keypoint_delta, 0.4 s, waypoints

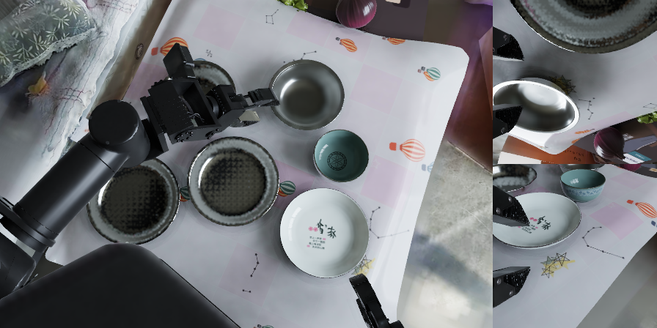R 208 833 -15, -14 73 67, 33 67 -67, 24. L 38 837 340, 64 70 31, 63 -71 31, 23. Camera 902, 0 97 26, 100 0 0

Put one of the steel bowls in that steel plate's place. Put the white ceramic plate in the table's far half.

R487531525501503497498497503 L525524511503497502497504499
